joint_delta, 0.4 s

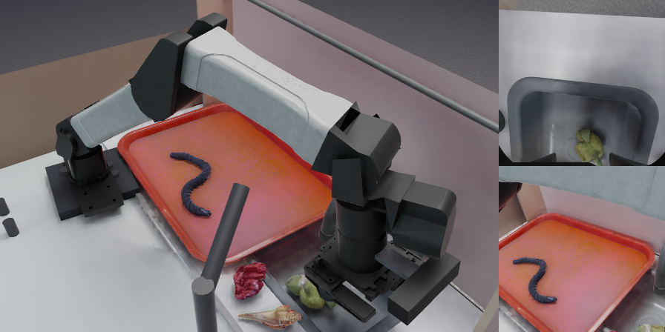R joints -61 145 130 -67 -5 18, 256 -408 27, 14 -9 -99, -97 -19 -12, 62. Camera -44 -704 557, 36 69 -63, 88 -47 0

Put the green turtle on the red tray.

R505547504465509521500
